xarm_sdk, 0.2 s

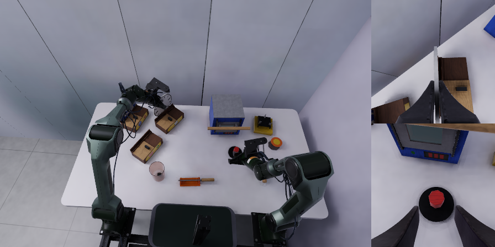R 314 -216 67, 68 19 -71, 27 -96 0, 48. L 539 186 164, 50 -37 -78, -60 -80 -1, 5. Camera -146 17 981, 56 3 -83, 5 -100 0
right.set_servo_cartesian([314.4, -216.5, 66.9, -179.7, -44.8, 15.4])
right.set_gripper_position(405)
left.set_servo_cartesian([539.5, 185.9, 164.2, -179.0, -38.6, -37.7])
left.set_gripper_position(41)

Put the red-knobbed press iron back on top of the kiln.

right.set_servo_cartesian([314.2, -216.4, 66.9, -179.7, -44.8, 15.4])
right.set_gripper_position(409)
left.set_servo_cartesian([537.8, 184.1, 161.7, -179.2, -38.1, -37.9])
left.set_gripper_position(0)
